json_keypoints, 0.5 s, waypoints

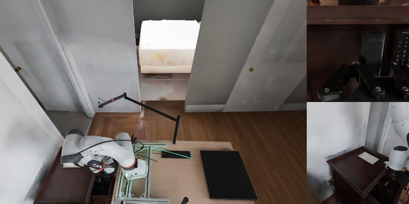R 254 21 166, -7 1 -100, -1 100 1, 47. Camera -218 537 1647, 2 -72 -69, -100 -3 0
{"arm": {"points": [261.3, 20.4, 285.5, 254.0, -12.0, 165.5, 253.0, 54.5, 166.0]}}

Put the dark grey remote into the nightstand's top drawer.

{"arm": {"points": [253.9, 14.4, 258.0, 251.8, 1.2, 138.1, 251.3, 27.3, 138.0]}}
